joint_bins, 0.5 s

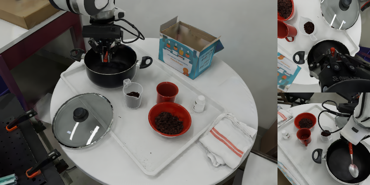R joints -2 27 16 -118 -17 138 -23, 555 128 156, -7 -6 -100, -75 66 1, 17. Camera 197 -524 711, 44 54 -72, 78 -62 2

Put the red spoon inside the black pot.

136 156 117 137 121 147 133 1
